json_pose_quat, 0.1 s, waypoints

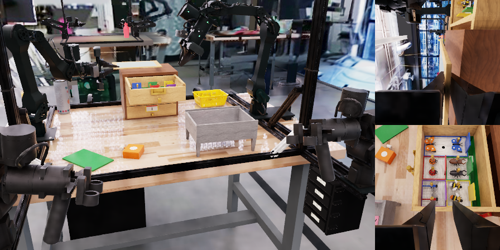R 16 -109 264, 1 55 -84, 100 -2 0, 18. L 188 131 224, -2 -100 0, -1 0 -100, 5. Camera -1255 228 503, 90 -26 -36, -27 -96 0
{"right": {"position": [0.016, -0.109, 0.264], "rotation": [0.200, -0.685, -0.671, -0.202], "gripper": 0.018}, "left": {"position": [0.188, 0.131, 0.224], "rotation": [0.008, -0.003, -0.707, 0.707], "gripper": 0.005}}

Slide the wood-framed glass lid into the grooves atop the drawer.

{"right": {"position": [0.017, -0.109, 0.264], "rotation": [0.199, -0.687, -0.670, -0.198]}, "left": {"position": [0.136, 0.122, 0.227], "rotation": [0.003, 0.003, -0.707, 0.708], "gripper": 0.000}}
